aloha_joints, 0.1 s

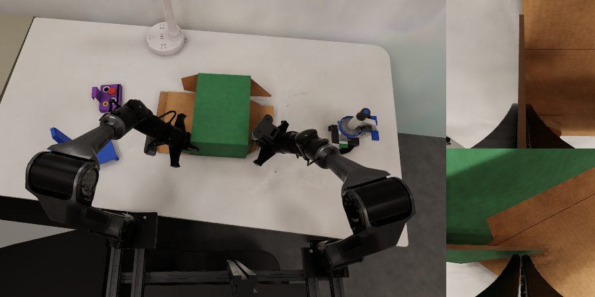R joints 16 100 -46 71 25 -103, 314 -72 47, 29 52 -80, 88 -48 1, 0. L joints -8 97 -48 -47 56 -69, 260 126 73, 1 -57 -82, 100 5 -2, 3. Camera -23 2 878, 34 4 -94, 12 -99 0
[-0.147, 1.686, -0.829, -0.816, 0.985, -1.205, 0.03, 0.275, 1.742, -0.811, 1.239, 0.428, -1.790, 0.00]

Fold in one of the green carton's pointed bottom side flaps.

[-0.157, 1.687, -0.826, -0.825, 0.989, -1.174, 0.00, 0.170, 1.727, -0.869, 1.119, 0.559, -1.738, 0.00]
